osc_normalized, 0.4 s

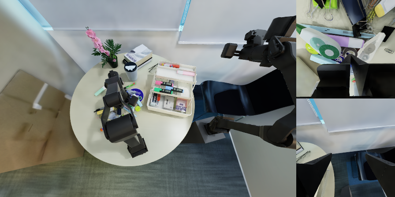R 328 -360 285, 71 -27 -64, -38 -93 -2, 86. L 315 260 31, 10 -7 -99, 64 77 1, 0. Camera 12 182 652, 41 -10 -91, -23 -97 1

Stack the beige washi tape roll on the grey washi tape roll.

[0.000, 0.000, 0.000, 0.000, 0.000, 0.000, -1.00, 0.008, -0.001, -0.050, -0.003, -0.002, 0.001, 0.99]
